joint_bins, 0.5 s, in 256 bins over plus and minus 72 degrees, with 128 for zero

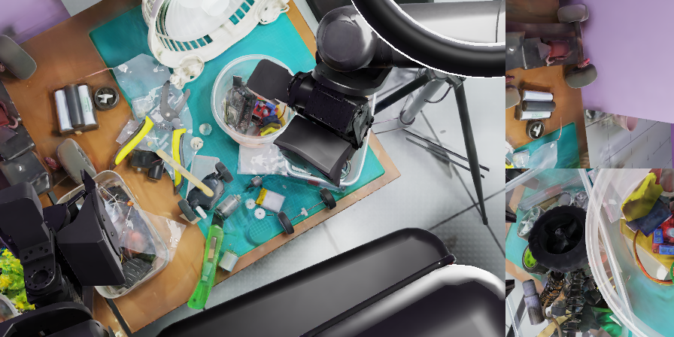R joints -54 -34 91 -78 -128 65 -61, 315 -194 78, -17 -19 -97, 48 -87 9, 47. L joints 14 13 -2 -123 11 55 -3, 465 213 180, 80 -16 -59, -19 -98 0, 105. Camera 168 58 1246, 16 -9 -98, -51 -86 0

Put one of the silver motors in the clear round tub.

136 133 122 111 130 98 119 140 128 128 128 128 128 128 128 255
